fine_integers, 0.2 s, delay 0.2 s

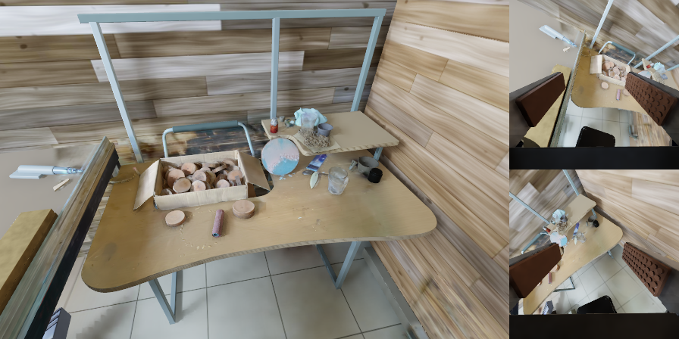R 325 -510 480, 77 -1 -64, -35 -84 -40, 75. L 326 527 492, 79 -1 -62, 29 -88 38, 75. Base. Head 0 37. Camera 18 -1 733, 79 0 -61, 0 -100 0
32536,-50960,47974,-25501,7470,-11998,7540,32558,52676,49229,25593,6455,12398,7465,0,0,0,0,6525

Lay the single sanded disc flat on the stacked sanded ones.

32527,-50934,47969,-25503,7457,-11992,7540,32560,52686,49230,25589,6459,12391,7465,1981,-33,-287,0,6525
